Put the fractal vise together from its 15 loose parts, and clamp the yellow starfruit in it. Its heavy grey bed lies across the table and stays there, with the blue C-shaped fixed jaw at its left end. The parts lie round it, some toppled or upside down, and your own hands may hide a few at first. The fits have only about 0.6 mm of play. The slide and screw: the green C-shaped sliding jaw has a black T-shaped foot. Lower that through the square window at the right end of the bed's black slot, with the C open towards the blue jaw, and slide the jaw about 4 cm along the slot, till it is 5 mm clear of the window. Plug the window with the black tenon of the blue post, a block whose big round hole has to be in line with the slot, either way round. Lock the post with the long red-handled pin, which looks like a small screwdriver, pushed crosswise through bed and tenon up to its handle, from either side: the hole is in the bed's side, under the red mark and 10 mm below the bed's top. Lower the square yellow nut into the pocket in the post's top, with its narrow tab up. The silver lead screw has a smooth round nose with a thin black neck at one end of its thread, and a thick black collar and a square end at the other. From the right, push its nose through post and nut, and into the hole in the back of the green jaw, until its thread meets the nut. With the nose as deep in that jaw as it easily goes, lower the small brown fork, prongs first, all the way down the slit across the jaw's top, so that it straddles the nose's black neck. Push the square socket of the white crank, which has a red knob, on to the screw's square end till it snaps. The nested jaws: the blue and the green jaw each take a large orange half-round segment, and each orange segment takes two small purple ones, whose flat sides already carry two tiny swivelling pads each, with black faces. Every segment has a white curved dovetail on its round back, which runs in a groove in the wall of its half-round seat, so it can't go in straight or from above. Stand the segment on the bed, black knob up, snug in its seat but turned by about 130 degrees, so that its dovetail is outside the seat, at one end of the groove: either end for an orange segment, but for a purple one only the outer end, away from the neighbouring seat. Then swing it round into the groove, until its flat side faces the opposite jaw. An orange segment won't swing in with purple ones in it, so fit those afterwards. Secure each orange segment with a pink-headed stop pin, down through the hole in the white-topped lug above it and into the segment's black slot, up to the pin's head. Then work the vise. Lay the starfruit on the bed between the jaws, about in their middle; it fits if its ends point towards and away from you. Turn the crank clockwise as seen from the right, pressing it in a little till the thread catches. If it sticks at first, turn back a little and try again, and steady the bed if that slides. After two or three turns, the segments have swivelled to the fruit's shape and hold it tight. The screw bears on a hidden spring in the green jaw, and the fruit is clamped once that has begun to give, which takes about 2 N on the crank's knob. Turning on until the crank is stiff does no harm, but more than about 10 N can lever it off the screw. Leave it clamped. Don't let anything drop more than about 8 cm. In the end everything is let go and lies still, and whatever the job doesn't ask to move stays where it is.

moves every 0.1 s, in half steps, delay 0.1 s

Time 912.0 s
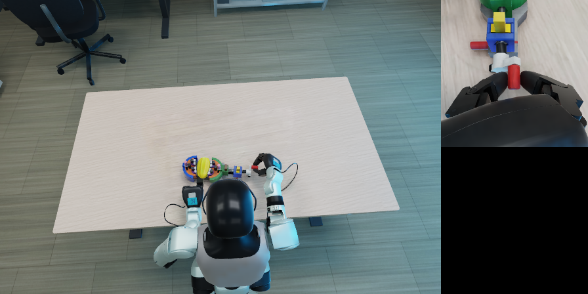C561 R533759366436577508512500599013e547732299 L471761346512577563516436575000e446732277

R499512506
R498514504
R500500500
R500500500
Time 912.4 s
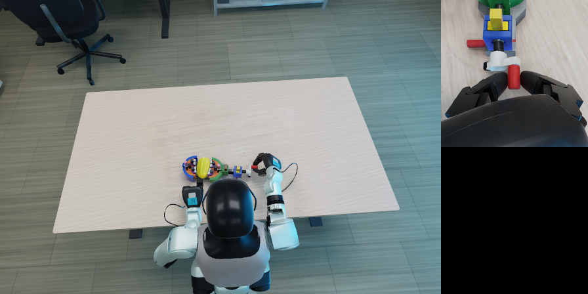C561 R533760367436577508512500599013e547731300 L471761346512577563516436575000e446732277

hold
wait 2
R497500499
R494502499501500502491
R494504499
